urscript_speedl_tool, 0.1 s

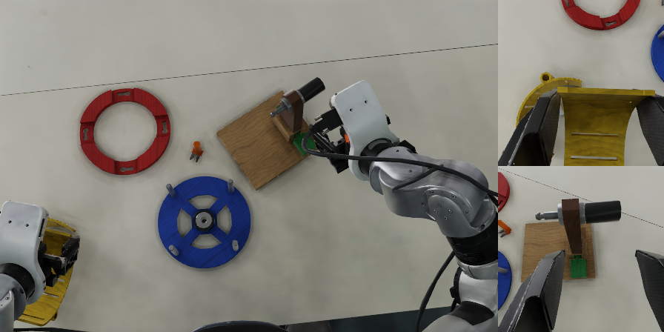R 110 769 269, -37 65 66, 87 -1 50, 51. L -252 793 120, 13 79 60, 98 -1 -20, 54. Camera 919, 0 97 26, 100 0 0

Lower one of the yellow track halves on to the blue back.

speedl(in_tool([0.000, 0.000, 0.000, 0.00, 0.00, 0.00]), a=5) # right
rq_move(95) # right
speedl(in_tool([0.065, -0.012, 0.027, -0.30, 0.44, -0.58]), a=5) # left
rq_move(217) # left
